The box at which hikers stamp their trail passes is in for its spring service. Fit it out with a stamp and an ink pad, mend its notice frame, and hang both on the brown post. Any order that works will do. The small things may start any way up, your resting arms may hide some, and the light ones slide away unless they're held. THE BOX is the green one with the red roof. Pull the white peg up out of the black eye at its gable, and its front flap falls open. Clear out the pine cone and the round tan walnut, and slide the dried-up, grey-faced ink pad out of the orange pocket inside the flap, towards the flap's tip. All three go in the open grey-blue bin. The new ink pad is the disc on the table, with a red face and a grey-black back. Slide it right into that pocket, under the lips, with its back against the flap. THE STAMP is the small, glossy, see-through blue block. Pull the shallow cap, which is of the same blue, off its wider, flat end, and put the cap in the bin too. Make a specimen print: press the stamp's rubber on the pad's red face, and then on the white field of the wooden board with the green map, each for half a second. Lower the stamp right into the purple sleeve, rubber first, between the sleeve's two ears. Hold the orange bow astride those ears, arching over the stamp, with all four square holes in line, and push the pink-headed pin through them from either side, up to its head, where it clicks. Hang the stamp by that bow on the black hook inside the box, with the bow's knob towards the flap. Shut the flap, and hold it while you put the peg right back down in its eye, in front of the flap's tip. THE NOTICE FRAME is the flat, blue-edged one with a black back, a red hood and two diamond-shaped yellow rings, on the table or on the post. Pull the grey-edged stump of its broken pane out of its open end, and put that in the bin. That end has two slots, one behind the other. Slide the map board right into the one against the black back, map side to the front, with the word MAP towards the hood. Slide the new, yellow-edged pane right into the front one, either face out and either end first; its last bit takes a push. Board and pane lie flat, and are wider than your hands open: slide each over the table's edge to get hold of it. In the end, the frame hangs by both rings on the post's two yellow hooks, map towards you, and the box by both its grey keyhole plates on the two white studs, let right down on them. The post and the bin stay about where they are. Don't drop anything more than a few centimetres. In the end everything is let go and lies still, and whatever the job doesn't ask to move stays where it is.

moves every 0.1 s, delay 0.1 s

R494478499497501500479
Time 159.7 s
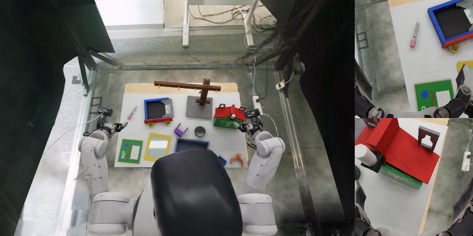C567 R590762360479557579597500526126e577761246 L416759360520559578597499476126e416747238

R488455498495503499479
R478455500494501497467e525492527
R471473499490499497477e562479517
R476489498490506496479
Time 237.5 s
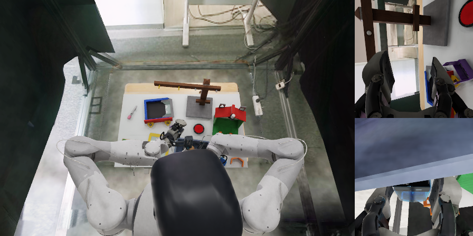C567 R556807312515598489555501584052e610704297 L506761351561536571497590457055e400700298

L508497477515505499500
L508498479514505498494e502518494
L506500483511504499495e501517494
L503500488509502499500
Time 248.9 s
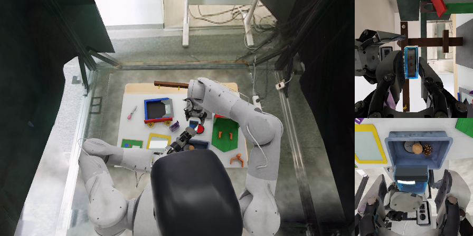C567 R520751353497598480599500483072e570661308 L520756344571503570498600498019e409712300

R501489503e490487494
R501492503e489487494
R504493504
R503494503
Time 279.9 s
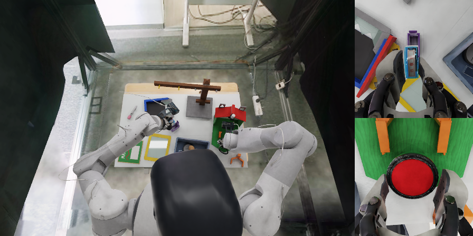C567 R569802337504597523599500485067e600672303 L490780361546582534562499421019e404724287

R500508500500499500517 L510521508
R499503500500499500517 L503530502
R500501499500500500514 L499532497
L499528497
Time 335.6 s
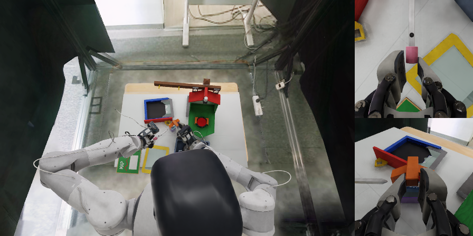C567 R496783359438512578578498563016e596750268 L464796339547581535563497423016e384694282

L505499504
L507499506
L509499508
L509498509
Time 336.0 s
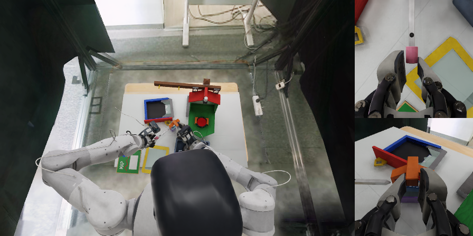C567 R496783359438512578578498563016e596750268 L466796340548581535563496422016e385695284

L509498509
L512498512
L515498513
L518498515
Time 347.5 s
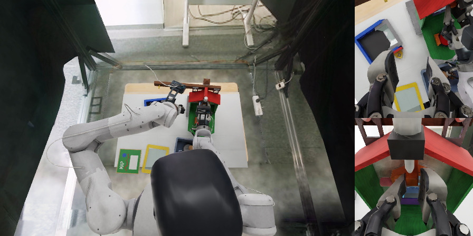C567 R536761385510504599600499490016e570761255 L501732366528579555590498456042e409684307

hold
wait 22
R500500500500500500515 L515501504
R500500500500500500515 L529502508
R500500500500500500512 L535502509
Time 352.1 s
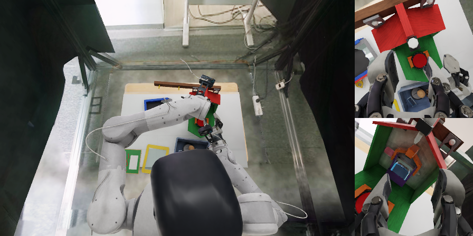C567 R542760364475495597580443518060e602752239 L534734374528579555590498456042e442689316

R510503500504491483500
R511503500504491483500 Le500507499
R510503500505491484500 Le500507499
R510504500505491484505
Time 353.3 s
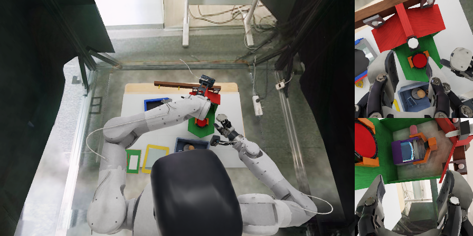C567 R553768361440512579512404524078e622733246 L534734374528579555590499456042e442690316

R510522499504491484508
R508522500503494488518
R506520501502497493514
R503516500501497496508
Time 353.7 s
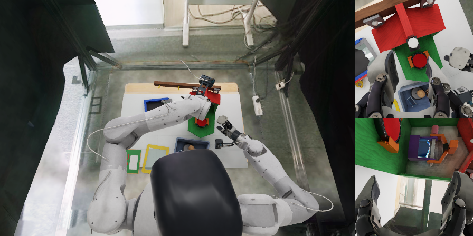C567 R556777361435521573490402520095e623731249 L534734374528579555590498456042e442692315

R502514500501498496500
R502510501501498497500
R501508501500498498500
R502506501501499498500
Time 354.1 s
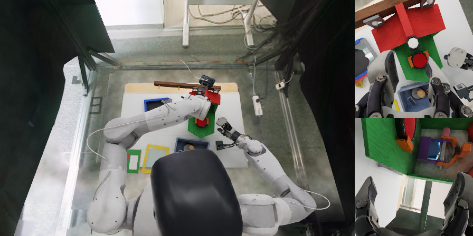C567 R557782360434524571485403519099e622733250 L534734374528579555590498456042e442692315

R501506500501499498500
R500507500
R500506501501499498500
R500504500
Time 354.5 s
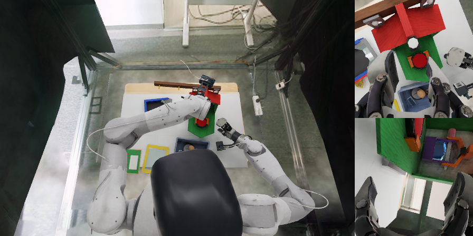C567 R557785361433525570482403518099e621734251 L534734374528579555590498456042e442692315

Le500506499
Le500506499
hold
hold
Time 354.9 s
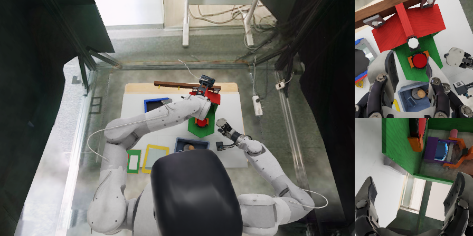C567 R558786361433525570481403517099e621734251 L534734374528579555590499456042e443693315

hold
R493500503 L503508504500500499495
R487500504 L505515507500500499495
R486499504 L504517507
R489498503 L503512506
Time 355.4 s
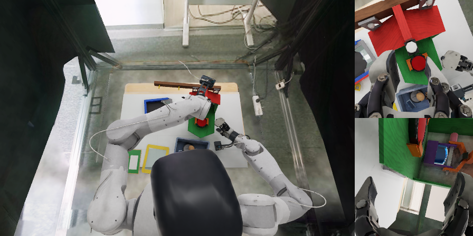C567 R555786361433526570481403517099e620735252 L535736375529578555590497456038e444695315

R490498503 L502510505
R491499503 L501508505
R492499502 L501507504
R493499502 L501506504e504509498
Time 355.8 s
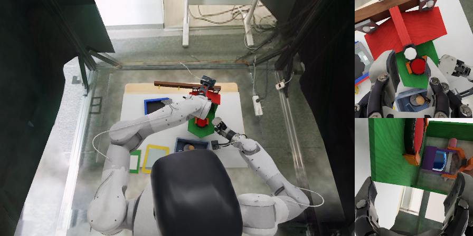C567 R551786363433526570481403517099e618737253 L536741377529578555590497456038e446698314

R493499502 L501505503e504510497
R493499502 L502506502
R493499502 L502505503
R496499501 L500503502501500500463
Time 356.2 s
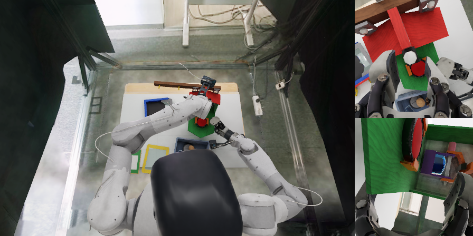C567 R548786363433526570481403517099e617738254 L537743379529579555590498456038e448700313

R498499501 L500500501501500500463
L499500501500500500477
L499500501500500500483
L499500501500500500483
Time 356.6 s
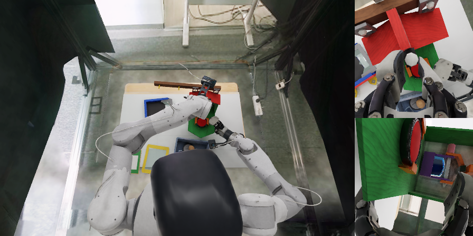C567 R547786364433525570481403517099e617739254 L537743379529578555590498456018e448701313

L499500501500499500483
hold
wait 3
R500490500 L499492500
R500480499 L499485500
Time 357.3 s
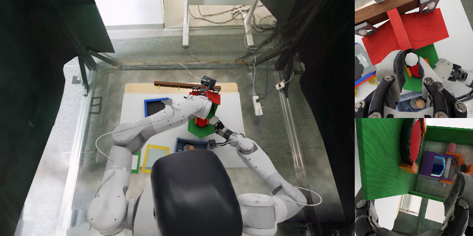C567 R547786364433525570481403517099e617739254 L537743379529578555590498457018e448701313

R502470501 L500480501
R501465501 L500480501
R501462507 L499487501
R501462512 L499495501
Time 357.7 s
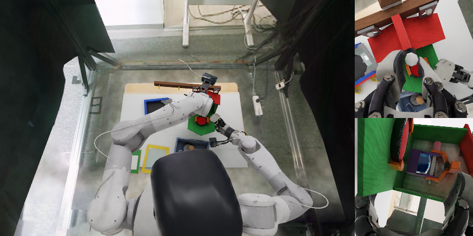C567 R547775364433527570481404518100e620734254 L537736379528578555590498457018e448697314

R502464519
R501467522
R501477516
R501482516
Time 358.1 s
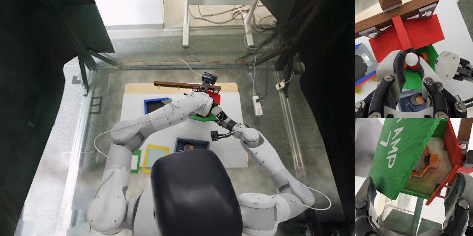C567 R548764370433527570480404518100e621732257 L537736379528578555590498457018e448696314

R501487517
R502487517
R501491514
R501494512
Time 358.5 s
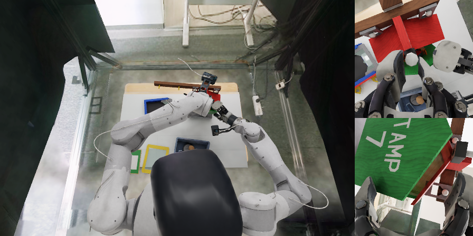C567 R548760375433526570481403518100e620733260 L537736379529578555590498457018e448696314

R501496510
R501497506
R501497505
R501498506
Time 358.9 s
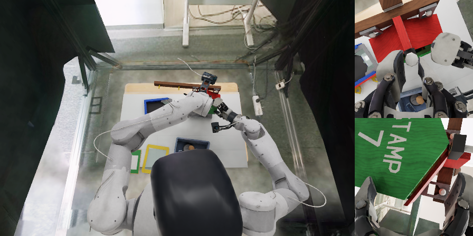C567 R548758379433526570481403517100e618734263 L537736379529578555590498457018e448696314

R501498507
R501498507
R501499505
R501499503
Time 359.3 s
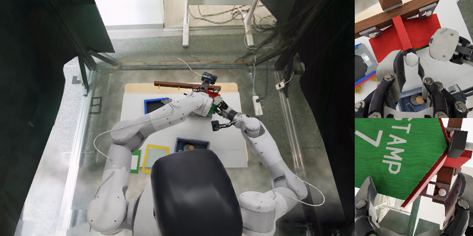C567 R548758381433526570481403517100e617734265 L537736379529578555590498457018e448696314

R502499502
R502499502
R502498502
R502499502
R502499502
R502499502
R502499502
R502498502
R502498502
R502499502 L500505500
R502499502 L500511500
R502499502 L500509500
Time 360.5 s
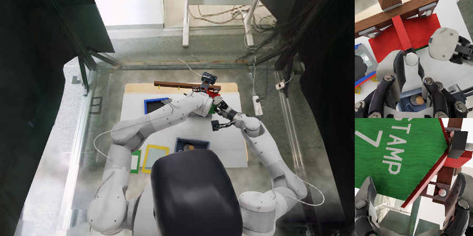C567 R548758381433526569481403517100e617734265 L537737379529578555590497457018e448697314

R502499502 L500508500
R502499502 L501508500
R502498502 L501509499
R502499502 L501505499
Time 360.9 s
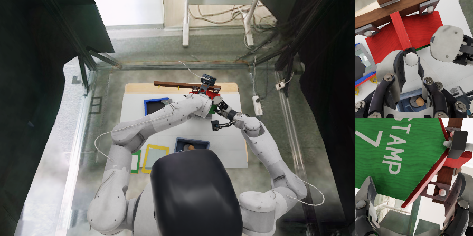C567 R548758381433526569481403517100e617734265 L537740379529578555590497457018e448699314

R502499502 L501505500
R502498502 L501506500
R502499502 L501507499
R502499502 L501506499e502510497
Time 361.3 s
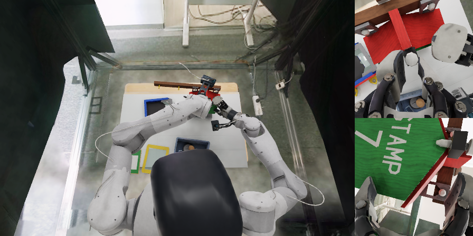C567 R548758381433526569481403517100e617734265 L537742379529578555590498457018e448700313

R502498502 L501504500e502508498
R502499502 L501502499
R502499502 L501501499
R502499502 L501501499
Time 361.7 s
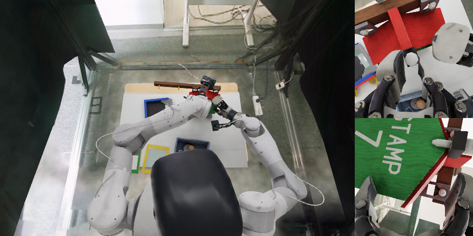C567 R548758381433526569481403517100e617734265 L537743379528578556590498457018e448702313

R502499502 L501501499
R502499502 L501501499
R502499502 L501501499
R502498502
R502498502
R502499502
R508499488499502501500 L501501499500501500523
R515500475498503501500 L501501499500501500523
R516502470497502501500 L501501499500500500518
R509504477494505503494 L495487493501502500500
R504505484492508505494 L490475485501505501500
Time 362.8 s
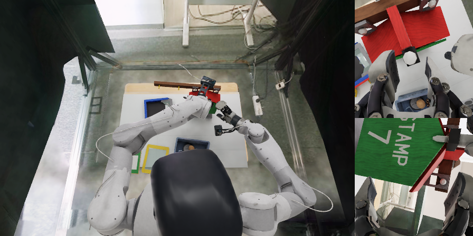C567 R553758373436527572484404522099e623730257 L536743378529579555590498456039e447702313

R500504488493507505500 L491473487502505501500
R501505489492508505494 L489489493502510502500
R501506489490510506494 L483505496502516504500
R499506489489511507492 L478513500503517504500
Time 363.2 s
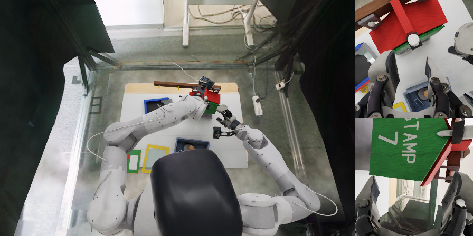C567 R553760368443530576496406535091e624729252 L531738374533579552584502445039e439700313

R498505489488511508494 L480515499503518504500
R497505489489511508492 L480516498502518505500
R497505490489511508494 L480515499502517505500
R497505490489511508492 L481515499502517505500
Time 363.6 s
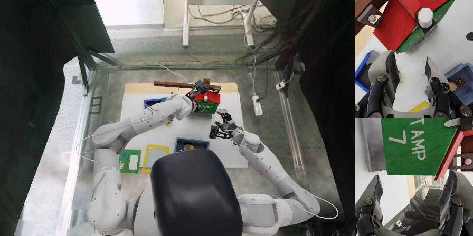C567 R553762364453538580514414549082e623731249 L522745374540580545566509425039e427701311

R497504491489511507494 L480516499502518505500
R497505490489511508492 L480517499502518505500
R497504490489512508494 L478517500502517505500
R498505490489512508492 L478518500502517505500
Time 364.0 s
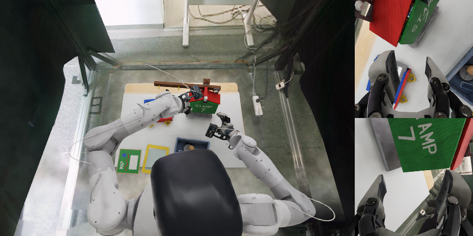C567 R552765360462546580533426559072e621735246 L513752373546582535542515410039e420701309

R497503491490511508494 L476518501501517505500e488504493
R498504492490511508492e486516495 L473520500500515505500e489505493
R497503493490510507494e485516496 L473521501500514503500
R498502495493507505500 L479516501500510503500
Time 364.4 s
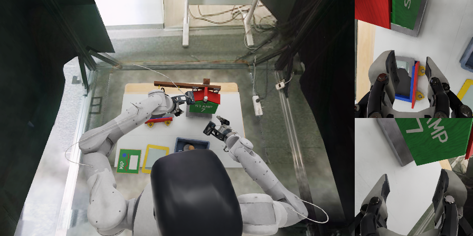C567 R551767357470555578551441562063e616741245 L503760373548584525517519403039e415702307

R499500496495506505494 L478517500499506503496
R500501495494508505495 L477519499498507502500
R499503494493508505500 L470524500497507503500
R498501497496504504500 L481515500498504502500
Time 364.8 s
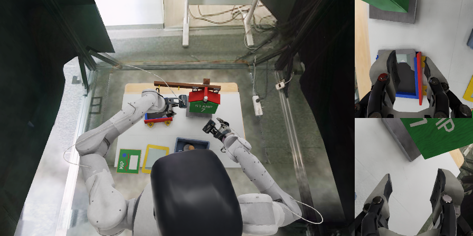C567 R550768354474561575562451561057e612744245 L493768373547587517504517402036e412703305

R499500498496505504495 L482514500497500501500
R500502496494507505495 L479518499496499501500
R499501495493507505500 L470524500495498502500
R500500497496505503500 L482515500497499501500
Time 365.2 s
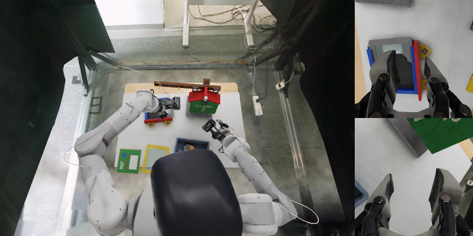C567 R550769353476565572568459560053e609747245 L485774373545588513503513401036e410704304

R499500498496505503494 L482514500497498501500e497495500
R500503496494507504494 L478518499496498501500e498495501
R498502495494508506500 L469523500495497503500
R499501497496505504500 L481514500496498501500
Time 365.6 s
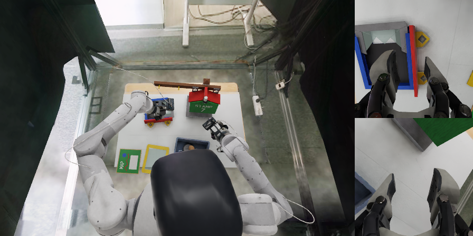C567 R549770351479569569576467557047e606749246 L476781373544589509505507400036e409703304

R500500497496504503495 L484513500497498501500
R500501497495506503495 L484514500497498501500
R499501498496505504500 L483515499496498501500e503497503
R498501498496504503500 L487512499497499500500e504494505
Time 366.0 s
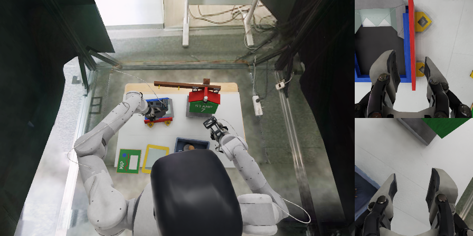C567 R549771349480573565582476552043e603751247 L467789373542591505510501400036e410704303

R501501498497504502500 L489508501498500501500
R500500499498502502500e505496504 L492506500
R500503496495505504495e504497505 L499502501
R501504495493508504495
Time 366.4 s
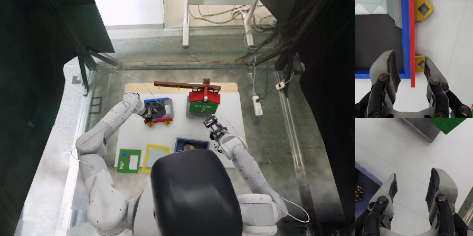C567 R548771349480575563585481549042e602752248 L462792373541591503511498401036e410703304

R499504494493507505500 L503499500
R498503495493507505494 L503499500e502490505
R500504496493508505494e504497509 L503499500e503489505
R499503496493508505500e508494510
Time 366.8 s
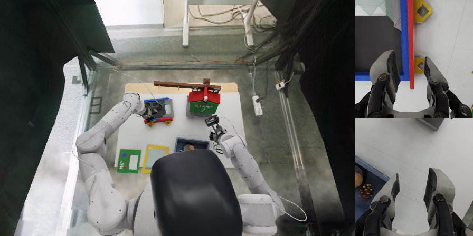C567 R548773346481581556592494540034e600752249 L463792373542591503511498401036e411702305

R502503497496504502500
L502499501
L502498501
hold
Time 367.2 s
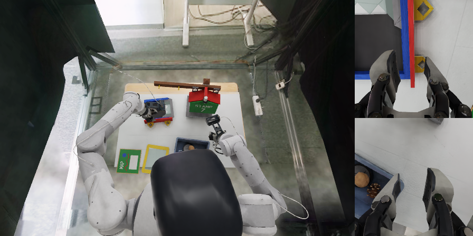C567 R547774345481582553594499535032e602751251 L462792373541591503510498401036e411701305

hold
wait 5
L504511500499499500490
L508519501499499500490
L507518499499500500494
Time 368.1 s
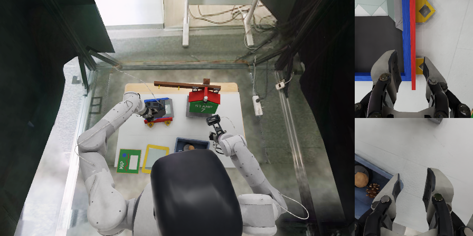C567 R548774345481582553594499535032e602751251 L464794374541591503511498401030e413702306

L505514499
L504513500
L505513499e512501505
L504510500e510498505
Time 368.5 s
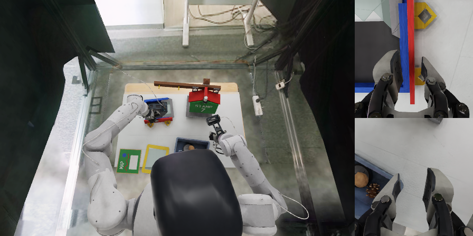C567 R548774345481582553594499535032e602751251 L466800373542591502511497401027e417705307

L500507501
L502506501
L503507500
L503508499
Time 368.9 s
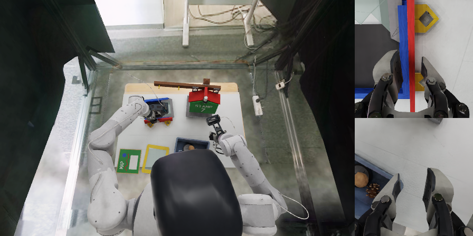C567 R548774345481582553594499535032e602751251 L467803374541591502511498401027e420705308

L503508500
L502506500
L501503499500500500473e504497503
L500501499500500500473e502496502
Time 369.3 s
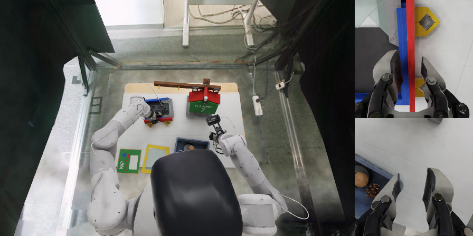C567 R548774345481582553594499535032e602751251 L468805374541591503511498401027e422706308

L499501499500501501486
L500501499499501500492
L500501499499501500492
L500501499500500500492
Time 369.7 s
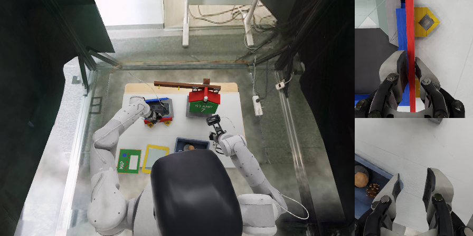C567 R548774345481582553594499535032e602751251 L468805374541591502511497401009e423705309

hold
hold
hold
hold
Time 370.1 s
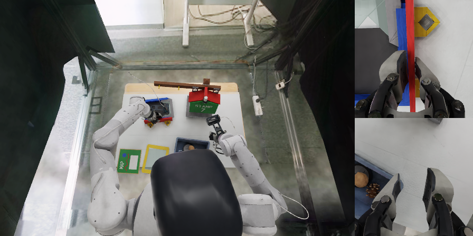C567 R548774345481582553594499535032e602751251 L468805374541591502511497401009e423705309

L500487499
L500473499
L506471505501492500492
L511476508502484499492
L513486504501483499492
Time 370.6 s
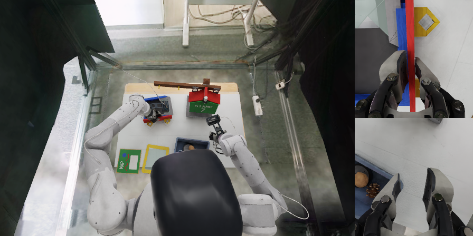C567 R548774345481582553594499535032e602751251 L468798374540592504517497402009e417701308

L512492504500483499492
L513495504500483499492
L512497504501483499492
L511498503501483499492
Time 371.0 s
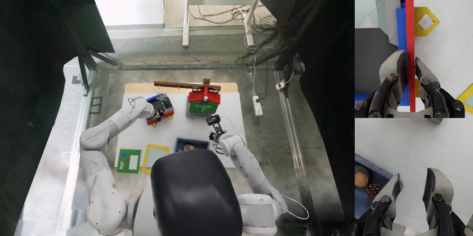C567 R548774345481582553594499535032e602751251 L474795375537591516545497411009e414700307

L511498503500482499492
L512497504500482499492
L513497504501483499492
L515498503501483499492
